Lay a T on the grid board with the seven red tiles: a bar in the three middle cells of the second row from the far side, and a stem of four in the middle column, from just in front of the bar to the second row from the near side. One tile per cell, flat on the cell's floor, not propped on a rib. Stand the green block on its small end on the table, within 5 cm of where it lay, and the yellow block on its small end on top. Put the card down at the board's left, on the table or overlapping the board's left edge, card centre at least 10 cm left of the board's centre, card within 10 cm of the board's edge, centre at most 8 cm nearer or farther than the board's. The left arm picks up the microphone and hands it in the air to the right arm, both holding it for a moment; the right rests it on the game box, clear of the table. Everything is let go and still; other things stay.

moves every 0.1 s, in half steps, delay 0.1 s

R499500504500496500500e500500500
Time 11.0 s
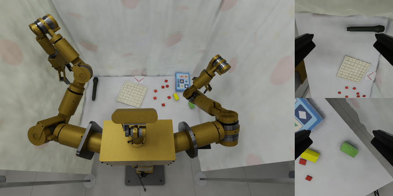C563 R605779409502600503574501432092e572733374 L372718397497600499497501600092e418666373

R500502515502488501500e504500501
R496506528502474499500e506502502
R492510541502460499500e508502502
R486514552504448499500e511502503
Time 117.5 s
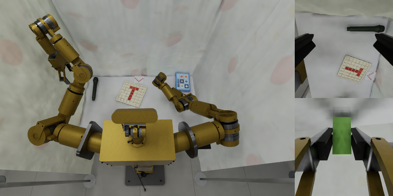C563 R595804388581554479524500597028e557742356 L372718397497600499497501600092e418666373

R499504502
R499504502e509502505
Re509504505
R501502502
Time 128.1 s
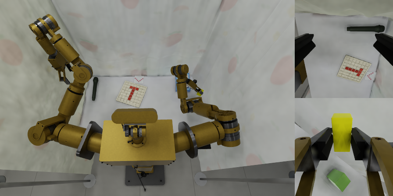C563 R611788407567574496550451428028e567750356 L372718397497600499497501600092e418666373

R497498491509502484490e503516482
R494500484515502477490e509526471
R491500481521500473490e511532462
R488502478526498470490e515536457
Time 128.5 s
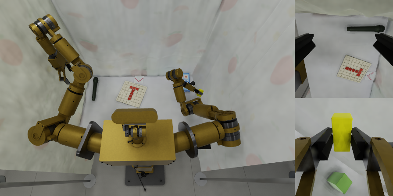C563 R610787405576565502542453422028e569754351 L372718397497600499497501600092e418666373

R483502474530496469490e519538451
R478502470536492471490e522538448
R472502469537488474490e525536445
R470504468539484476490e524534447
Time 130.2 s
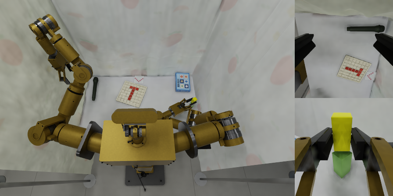C563 R596788389585519550551500414027e580769327 L372718397497600499497501600092e418666373

R500502500
R498504499
R498504499e490506470
Re490508464
R498510491
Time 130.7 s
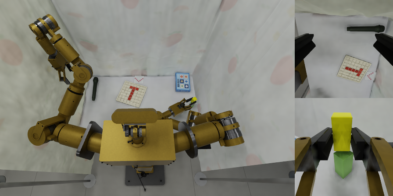C563 R596788389585518550551500414027e579769324 L372718397497600499497501600092e418666373

R497508495
R498504499
R498502499e492502477
R498504499e490504472
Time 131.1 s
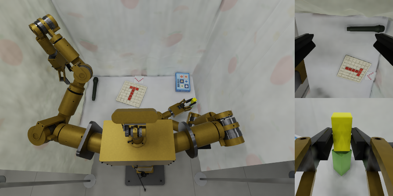C563 R595789389585519550551500414027e578770321 L372718397497600499497501600092e418666373

R500510494
R501508498
hold
hold
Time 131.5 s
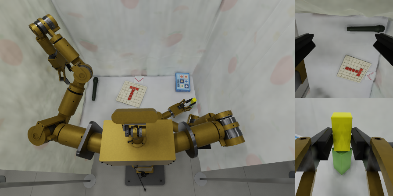C563 R595790388585519550551500414027e577770318 L372718397497600499497501600092e418666373

R500502500
R500504500e494500486
Re494500486
R499506496
R498504499
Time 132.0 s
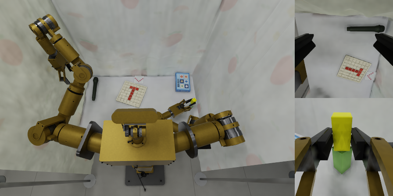C563 R595791389585519550551500414027e577770317 L372718397497600499497501600092e418666373

R500504500
hold
R500504500
R500504500
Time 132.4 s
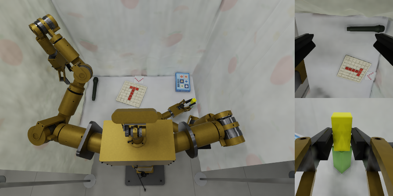C563 R595791389585519550551500414027e576770316 L372718397497600499497501600092e418666373

R500500500
hold
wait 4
R500500500500500500528
R500500500500500500528
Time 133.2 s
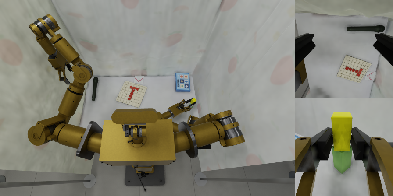C563 R595792389585519550551500414031e576770316 L372718397497600499497501600092e418666373

R500500500500500500520
hold
hold
hold
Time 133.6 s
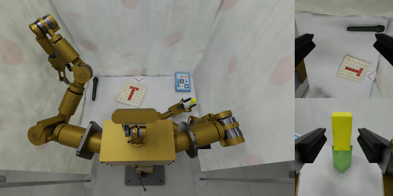C563 R595792389585519550551500414053e576770316 L372718397497600499497501600092e418666373

hold
R482476490
R465452479
R455446476
R455446476
R450432493501500502515
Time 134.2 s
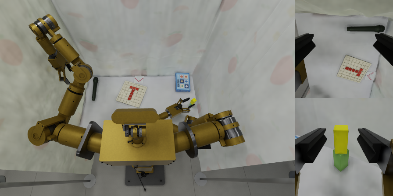C563 R588783384585518550551499414053e570768316 L372718397497600499497501600092e418666373

R445416509501500502515e439470502
R444410512501500502509e434464505
R443414508
R464448508
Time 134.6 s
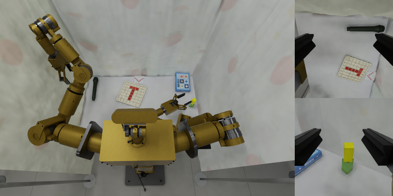C563 R577765385585518550551499414067e559762317 L372718397497600499497501600092e418666373

R489488503
hold
hold
L501504504500502500500e501506502
L502518515501510502500e503522505
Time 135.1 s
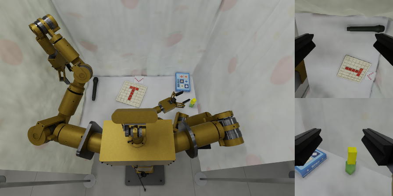C563 R574760386584519550551500414067e555759318 L372718397498600499498501600092e418667373

L500540529500520506500e507546511
L503558539499528510500e509568513
L508574544497536511500e511586512
L511588545495542511500e510598507
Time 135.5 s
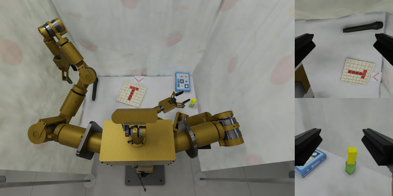C563 R574760386585519550551500414067e555759318 L373728404493600501515500599092e419677375

L518602543495548511500e510608501
L526610537493552510500e511614493
L534616525489554509500e508614486
L538618513488554507500e506608479
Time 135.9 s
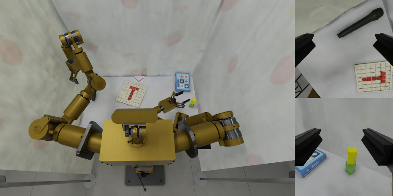C563 R574760386585519550551500414067e555759318 L378748414487599502551505586092e421699375

L543614504486552504500e504598474
L542604494486546504500e502586471
L538590486487538502500e502572471
L529568486489528501500e500550479
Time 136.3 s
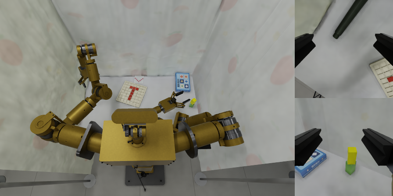C563 R574760386585519550551500414067e555759318 L387770416485599499579513561092e422718370

L518540489494516500500e500530487
L506516493496506499500e499512496
L501504498
hold
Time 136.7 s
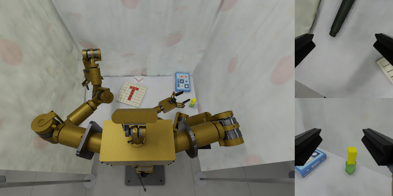C563 R574760386585519550551500414067e555759318 L390778414485599497585515551092e422724367

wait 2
L489514517505508504500e495516496
L466546557513528512500e477552485
L453580588519550520500e458586473
L456596591518562524500e448602459
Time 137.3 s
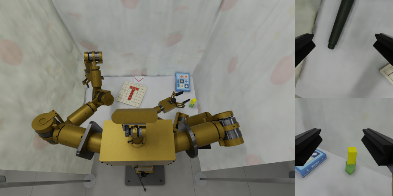C563 R574760386585519550551500414067e555759318 L387784424480598508591516537092e419731365

L475594570512558522500e449592455
L491566537506538514500e464562466
L493530508500514506500e484526485
L494508498
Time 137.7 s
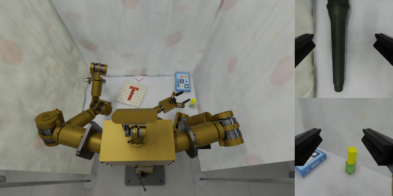C563 R574760386585519550551500414067e555759318 L383799437474593524597526506092e411746358

hold
hold
hold
L491506502500502500464
L483514501500502500464
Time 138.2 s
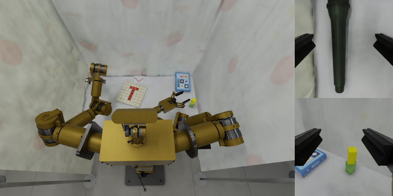C563 R574760386585519550551500414067e555759318 L383800437474593525596526505087e410747358

L479518500500500500475
L481520501500498500495e469516499
L484522504e465516500
L480524504
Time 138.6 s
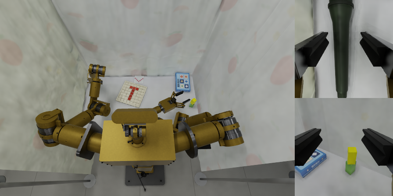C563 R574760386585519550551500414067e555759318 L380803438474593525597525504055e406749357

L484526504
L491528503
L493516502
L496512501e477508499
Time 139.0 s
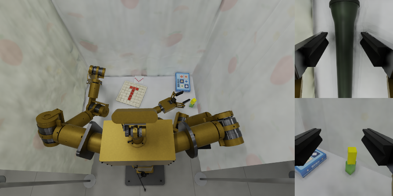C563 R574760386585519550551500414067e555759318 L377808439473593525596526504055e403751357

L494516505e473510500
L489512501499502502461
L494504498500500500461
L498502499500500500473
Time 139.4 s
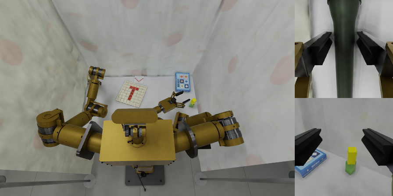C563 R574760386585519550551500414067e555759318 L377811439474593525597526504039e400752356

L500500500500500500483
L498500499500500500483
L498500499500500500483
L500482500
L500464500
L521438498
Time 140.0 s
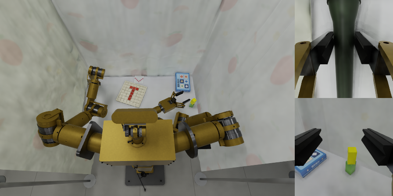C563 R574760386585519550551500414067e555759318 L376809439474593524597526504034e400752357

L545418495
L533446502
L513484506e494494507
Le489502503
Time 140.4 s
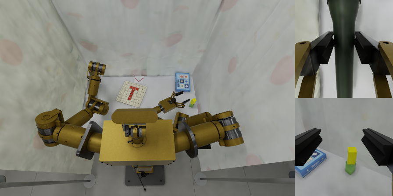C563 R574760386585519550551500414067e555759318 L382797439474593525597526504034e403747361

hold
hold
hold
hold
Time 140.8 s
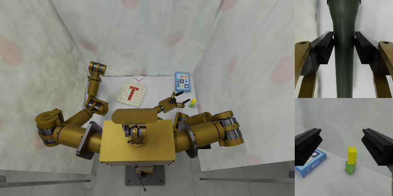C563 R574760386585519550551500414067e555759318 L382797439474593525597526504034e402747361

hold
L506498500e502498501
L524496503501498496490e506496502
L548490508504494493490e509490505
L568484510505494491490e513486506
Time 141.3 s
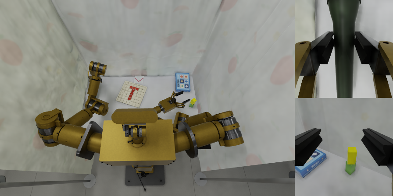C563 R574760386585519550551500414067e555759318 L384797439475593525597524507034e403746361

L585480509505494489490e519482508
L599476505506492487490e521478506
L609474499504490487490e523474507
L611472494503488489490e527472508
